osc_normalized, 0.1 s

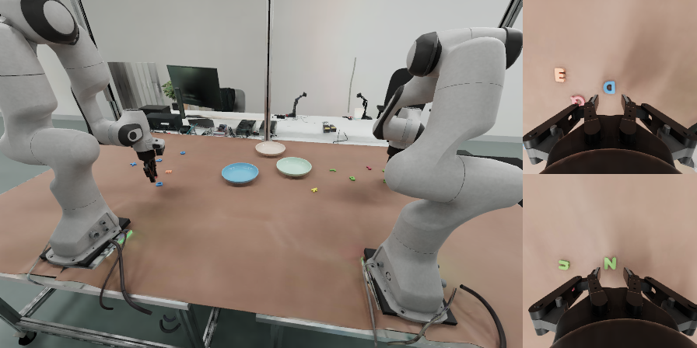R 553 -667 56, 0 -1 -100, -96 27 0, 47. L 329 499 54, 0 0 -100, -92 -39 0, 46. Camera -470 -168 625, 84 13 -53, 16 -99 0

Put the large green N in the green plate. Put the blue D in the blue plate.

[0.006, -0.005, -0.008, 0.000, 0.000, 0.000, -0.11, 0.000, 0.001, -0.008, -0.001, 0.002, 0.012, -0.08]
